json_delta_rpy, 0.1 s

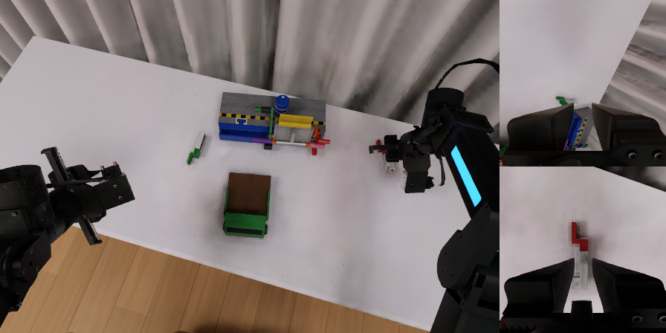R 554 -265 47, 28 8 -96, 24 -97 -1, 19. L 302 317 201, 70 6 -71, 64 37 67, 20. Camera 149 6 763, 38 7 -92, 20 -98 0

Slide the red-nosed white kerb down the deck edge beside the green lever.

{"right": {"position": {"x": 0.0, "y": 0.4, "z": 0.8}, "rotation": {"roll": 0.1, "pitch": -0.2, "yaw": -0.2}, "grip": 0.24}, "left": {"grip": 0.25}}
